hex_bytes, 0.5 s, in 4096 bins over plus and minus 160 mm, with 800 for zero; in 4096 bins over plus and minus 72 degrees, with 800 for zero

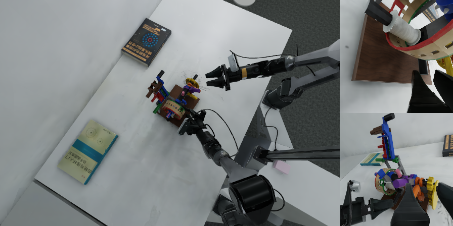R 168 693 338, -96 27 -6, 4 36 93, 42. L 96 816 215, -33 52 79, 42 -67 61, 27. Camera 876, 0 97 26, 100 0 0

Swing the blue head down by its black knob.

B125B5A518F7952B989908F270C4C59017C7666B8D
